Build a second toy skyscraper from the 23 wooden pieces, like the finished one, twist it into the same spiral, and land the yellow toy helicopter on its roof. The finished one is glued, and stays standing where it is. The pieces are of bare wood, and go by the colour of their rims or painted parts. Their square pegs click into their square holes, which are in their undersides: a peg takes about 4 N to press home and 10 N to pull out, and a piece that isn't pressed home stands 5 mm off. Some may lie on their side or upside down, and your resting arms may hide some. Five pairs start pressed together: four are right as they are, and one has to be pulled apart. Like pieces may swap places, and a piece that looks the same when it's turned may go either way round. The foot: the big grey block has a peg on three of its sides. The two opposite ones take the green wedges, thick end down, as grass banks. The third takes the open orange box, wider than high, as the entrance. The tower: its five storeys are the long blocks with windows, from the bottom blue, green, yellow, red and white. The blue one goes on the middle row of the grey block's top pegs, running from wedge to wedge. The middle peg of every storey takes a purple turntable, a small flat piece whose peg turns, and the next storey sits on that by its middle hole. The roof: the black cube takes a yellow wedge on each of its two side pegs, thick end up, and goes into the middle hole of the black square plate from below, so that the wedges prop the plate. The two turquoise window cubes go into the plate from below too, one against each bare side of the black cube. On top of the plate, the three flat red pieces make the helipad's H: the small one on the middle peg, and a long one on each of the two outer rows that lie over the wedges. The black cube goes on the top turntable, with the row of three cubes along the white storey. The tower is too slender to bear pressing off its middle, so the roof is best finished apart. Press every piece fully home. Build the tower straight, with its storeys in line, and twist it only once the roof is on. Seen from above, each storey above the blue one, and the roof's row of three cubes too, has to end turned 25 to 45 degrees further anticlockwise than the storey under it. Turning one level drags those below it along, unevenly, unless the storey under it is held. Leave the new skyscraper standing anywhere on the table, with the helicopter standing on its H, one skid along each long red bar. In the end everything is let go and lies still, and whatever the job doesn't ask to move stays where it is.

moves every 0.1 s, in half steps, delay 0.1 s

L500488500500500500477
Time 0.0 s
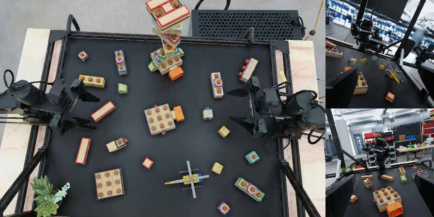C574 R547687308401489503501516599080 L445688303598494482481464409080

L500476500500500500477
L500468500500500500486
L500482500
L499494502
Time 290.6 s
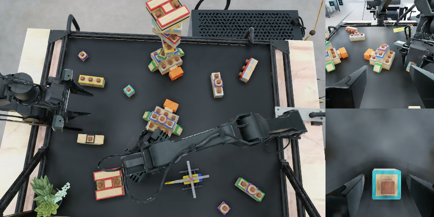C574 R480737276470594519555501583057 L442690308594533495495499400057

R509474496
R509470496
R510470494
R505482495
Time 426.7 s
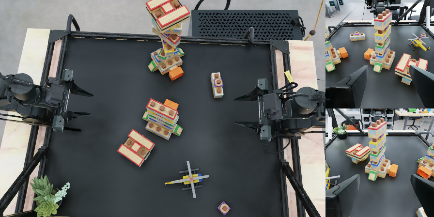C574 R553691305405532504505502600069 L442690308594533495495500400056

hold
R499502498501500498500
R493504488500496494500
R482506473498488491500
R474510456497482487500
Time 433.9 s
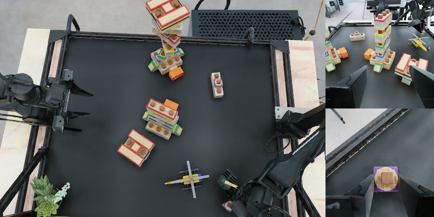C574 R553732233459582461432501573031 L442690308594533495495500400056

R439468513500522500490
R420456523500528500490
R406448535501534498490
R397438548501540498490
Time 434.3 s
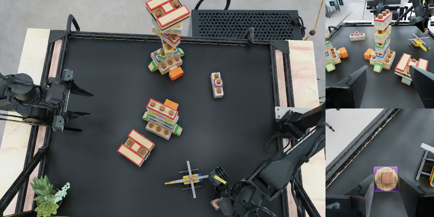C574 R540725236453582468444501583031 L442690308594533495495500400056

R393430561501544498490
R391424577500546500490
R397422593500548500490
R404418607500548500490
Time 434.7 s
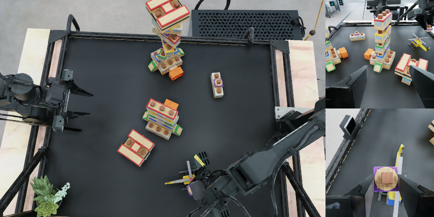C574 R519711248446582484472501596031 L442690308594533495495500400056

R415418619500548500490
R428418626500548500490
R444422628500546500490
R459428628500544500490
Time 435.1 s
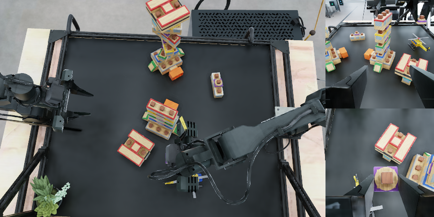C574 R502694272443582503505500600031 L442690308594533495495500400056

R473434621500540500490
R485444612500538500490
R494450596500532500490
R500460579500526500490
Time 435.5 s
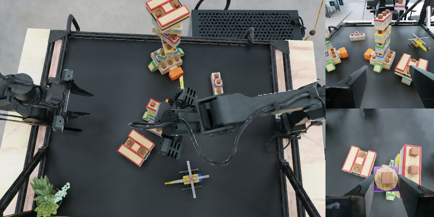C574 R497681295445582518533500595030 L442690308594533495495500400056

R501472560500518500490
R502486533500510500490
R501494513
hold
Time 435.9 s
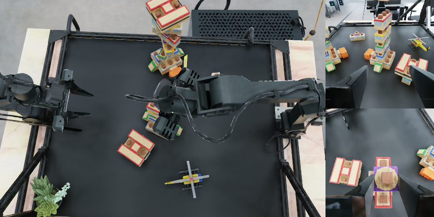C574 R497676305448582524543500590030 L442690308594533495495500400056

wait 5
R498508499
R498514499
R500518500
R500514500
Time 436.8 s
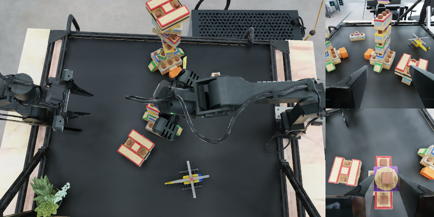C574 R497678305448582524543500590030 L442690308594533495495500400056

R500514500
R500512500
R500510500
R500510500
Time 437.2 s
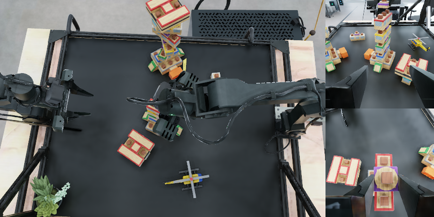C574 R497681305448582524543500590030 L442690308594533495495500400056

R500510500
R498508499
R500508500
R499508502
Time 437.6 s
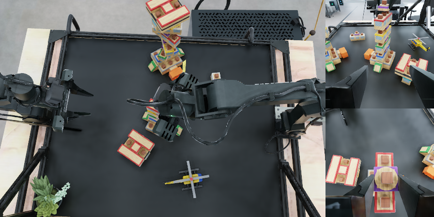C574 R497683305448582524543500590030 L442690308594533495495500400056

R499506502
R501502498
R501502498
R500504500
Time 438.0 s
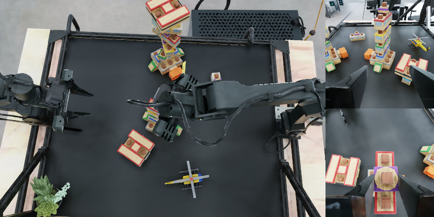C574 R497684305448582524543500590030 L442690308594533495495500400056

R499506502
R499506502
R500506500
R501508498
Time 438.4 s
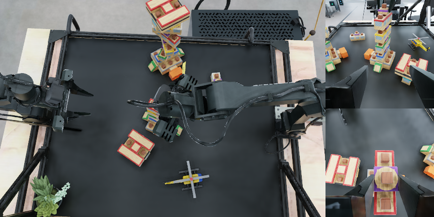C574 R497685305448582525543500590030 L442690308594533495495500400056

R500506500
R499504502
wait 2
R500504500
R500510500
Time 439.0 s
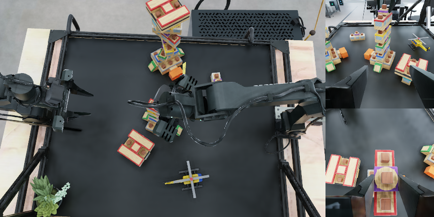C574 R496685305447581525543500590030 L442690308594533495495500400056

R500510500
R501508498
R501508498
R499506502
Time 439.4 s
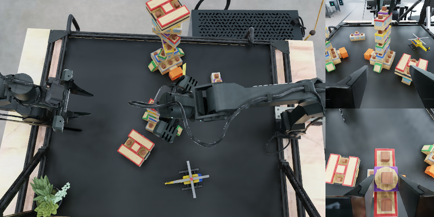C574 R497687305447581525543501590030 L442690308594533495495500400056

R500504500
R500498500
R500496500
R498496499
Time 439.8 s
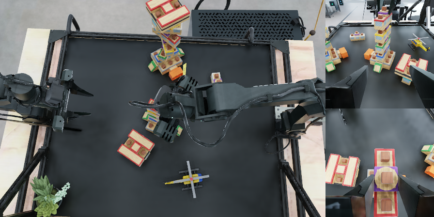C574 R497687305447581525543500590030 L442690308594533495495500400056

hold
hold
hold
R500500500499502502528
R500500500500502500528
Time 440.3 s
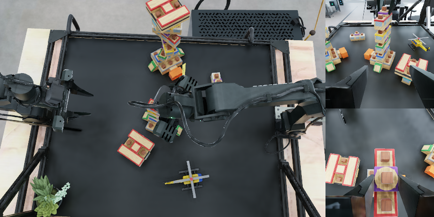C574 R497687305448582525543500590032 L442690308594533495495500400056

R500500500500500500524
R500496500499500502506
hold
hold
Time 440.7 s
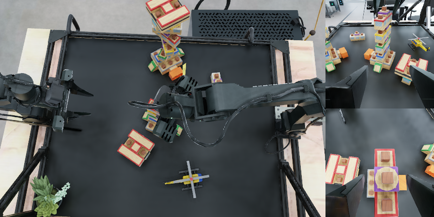C574 R497687305448581525544501590057 L442690308594533495495500400056

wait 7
R505492497
R512480495
R517474492
R517476492
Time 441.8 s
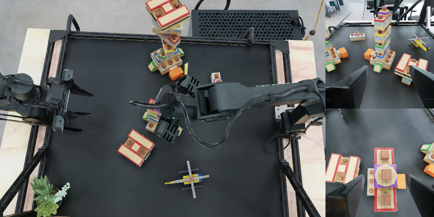C574 R498684304448581525543501590057 L442690308594533495495500400056

R517474492
R517476492
R517476492
R516476494
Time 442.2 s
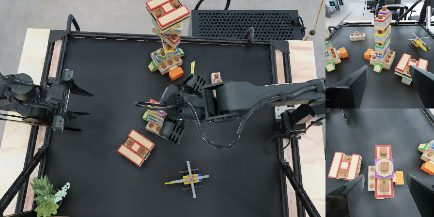C574 R501679303447581525544501590057 L442690308594533495495500400056

R509486496
R502494499
hold
hold
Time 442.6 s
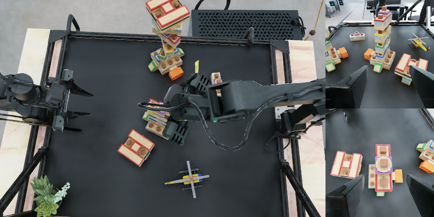C574 R503677302447581525543501590057 L442690308594533495495500400056

R516500508501504498500
R559496528503516497500
R611496550505530495500
R638502559505536495500
R631510553507532498500
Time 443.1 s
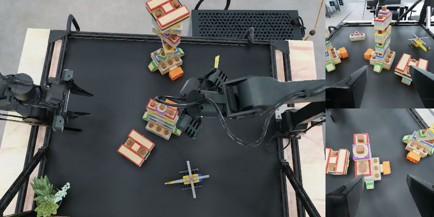C574 R518676309453582534555497583057 L442690308594533495495500400056

R590510534504522499500
R540506514502510499500
R507502504
hold
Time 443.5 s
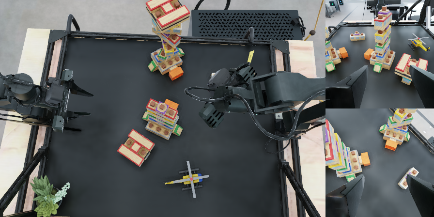C574 R533676315458581542566495575057 L442690308594533495495500400056

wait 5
R499506504499504502500
R497526520499512502500
R493556542501526502500
R495582559503538505500
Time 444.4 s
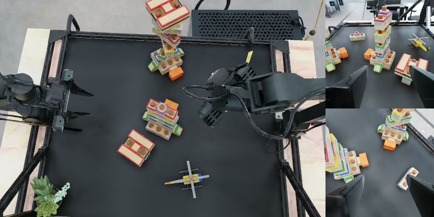C574 R532680317460580544569495572057 L442690308594533495495500400056

R506600572505548505500
R523612580506552508500
R539618580508552508500
R553614574508552508500
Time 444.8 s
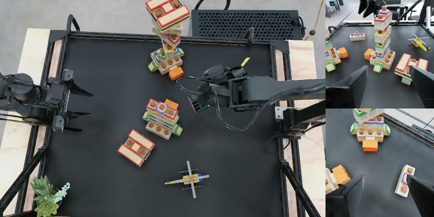C574 R535700331474577559589496545057 L442690308594533495495500400056

R563600566508548508500
R565584552508540508500
R556564537507530506500
R536540522505518503500
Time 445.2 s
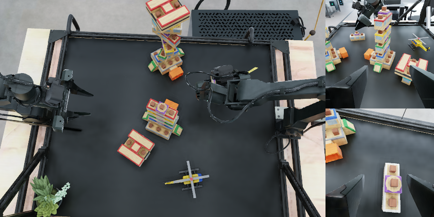C574 R547719343489571569599499516057 L442690308594533495495500400056

R514516508501508502500
R503502503
hold
hold
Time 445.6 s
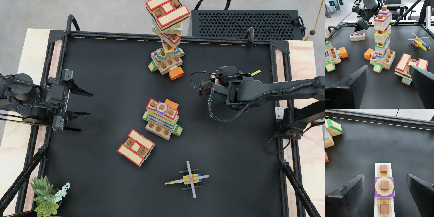C574 R550722345492570571599500511057 L442690308594533495495500400056

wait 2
R501512498
R500524500
R502528501
R500524500
